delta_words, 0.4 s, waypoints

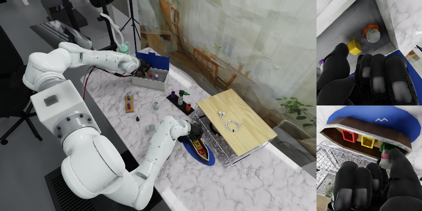R 206 900 465, 0 94 33, -100 1 -3, 16, tips 6 -128 191, 19 -145 184, 11 -119 114, 15 -111 103, 21 -115 96. L -101 873 961, 14 99 -4, 26 0 96, 33, tips -31 135 201, -23 167 201, -11 118 119, -7 114 105, 2 117 92. Camera 964, 0 80 60, 100 0 0

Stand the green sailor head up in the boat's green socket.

R right 0 tipaway 0 close 16t500500500i500500500r500500500 L left 1 down 13 near 1 tipaway 0 open 3t501501500i500500500l500500500
